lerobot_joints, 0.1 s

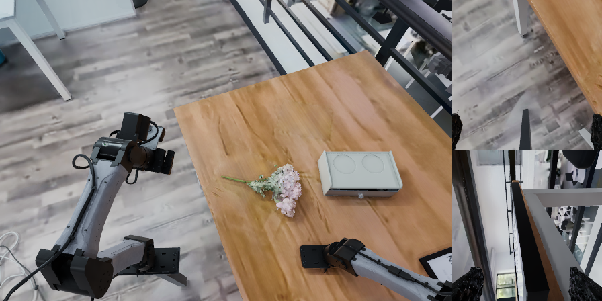R joints -142 132 34 67 -76 60, -153 -624 14, 43 -89 -15, -6 13 -99, 63. L joints -11 68 70 -68 1 0, 256 245 220, 39 -9 -91, -22 -98 1, 94. Camera -143 29 952, 51 0 -86, -2 -100 -2
{"right_j1.pos": -142.1, "right_j2.pos": 132.2, "right_j3.pos": 34.2, "right_j4.pos": 67.0, "right_j5.pos": -75.7, "right_j6.pos": 60.0, "right_grip.pos": 67, "left_j1.pos": -11.4, "left_j2.pos": 67.6, "left_j3.pos": 69.5, "left_j4.pos": -68.0, "left_j5.pos": 0.7, "left_j6.pos": 0.4, "left_grip.pos": 100}

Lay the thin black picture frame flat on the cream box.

{"right_j1.pos": -140.0, "right_j2.pos": 141.3, "right_j3.pos": 35.0, "right_j4.pos": 87.9, "right_j5.pos": -76.6, "right_j6.pos": 73.7, "right_grip.pos": 69, "left_j1.pos": -11.4, "left_j2.pos": 67.6, "left_j3.pos": 69.5, "left_j4.pos": -68.0, "left_j5.pos": 0.7, "left_j6.pos": 0.4, "left_grip.pos": 100}
